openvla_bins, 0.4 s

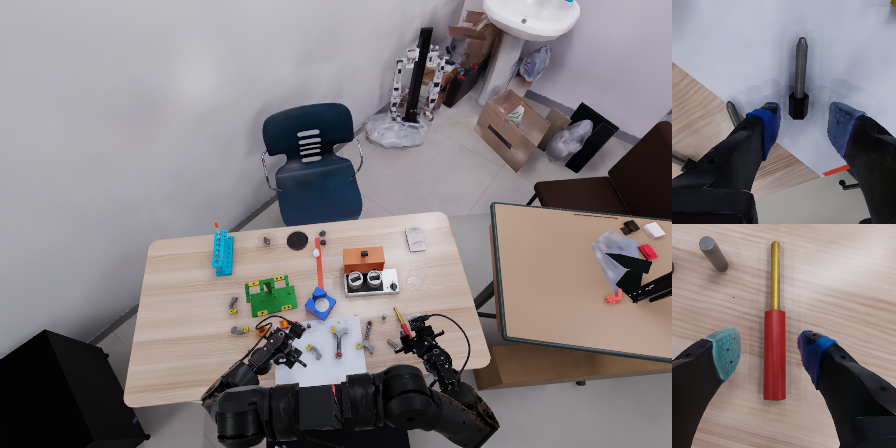R 239 347 1173, -22 -17 96, 94 -32 16, 36. L -163 442 1179, -2 56 83, 84 46 -29, 30. Camera 1251, -2 -50 -87

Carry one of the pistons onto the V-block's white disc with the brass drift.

131 132 128 126 128 127 99 128 128 128 128 128 128 79
